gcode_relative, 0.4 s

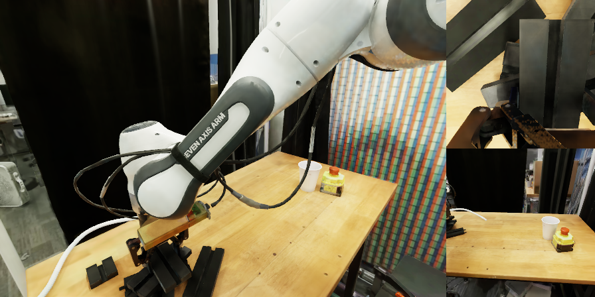R 513 394 53, 0 0 -100, -8 100 0, 64. Camera 85 488 494, 78 -51 -35, -56 -83 -4

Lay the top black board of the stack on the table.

G91 G1 X10.7 Y-40.7 Z44.6 A0.3 B-0.1 C4.4 S24.4
